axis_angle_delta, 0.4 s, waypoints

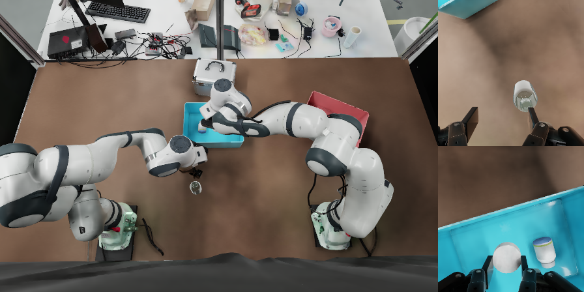R 435 35 161, -1 8 -100, 26 96 8, 38. L 179 165 185, 0 4 -100, -45 -89 -4, 66. Camera -143 13 1315, 37 1 -93, 0 -100 -1

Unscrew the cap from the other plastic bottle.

right position: 0.4 1.8 -6.9; rotation: -0.99 0.02 0.11 4.7; gripper: 0.0
left position: -3.7 -2.2 -3.0; rotation: -0.29 0.00 -0.96 7.7; gripper: 6.6
